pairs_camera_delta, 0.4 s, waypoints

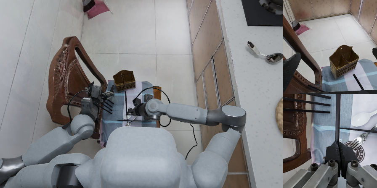R -88 125 1247, -51 22 83, 86 19 48, 5. L -198 -56 1063, 15 -63 76, 98 17 -5, 100. Camera 1379, 1 -38 -92

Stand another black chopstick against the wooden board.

R: position x=-50 y=-24 z=-17 rotation rx=-13.9 ry=+0.1 rz=+22.7 grip=-5 | L: position x=+0 y=+0 z=+0 rotation rx=+0.0 ry=+0.0 rz=+0.1
